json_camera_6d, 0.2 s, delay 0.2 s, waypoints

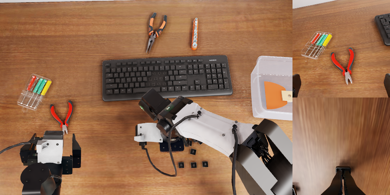R 67 130 889, 0 37 93, -4 -93 37, 4. L -242 108 774, -12 -68 72, 98 3 20, 94. Camera 897, 1 -36 -93
{"right": {"position": [0.067, 0.130, 0.889], "rotation": [-0.999, 0.036, -0.013, -0.039, -0.927, 0.373], "gripper": 0.004}, "left": {"position": [-0.242, 0.108, 0.774], "rotation": [0.157, -0.732, -0.663, 0.980, 0.033, 0.195], "gripper": 0.094}}

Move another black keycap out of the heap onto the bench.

{"right": {"position": [0.067, 0.130, 0.889], "rotation": [-0.999, 0.037, -0.013, -0.039, -0.927, 0.373], "gripper": 0.015}, "left": {"position": [-0.242, 0.107, 0.773], "rotation": [0.157, -0.731, -0.664, 0.980, 0.033, 0.195], "gripper": 0.094}}
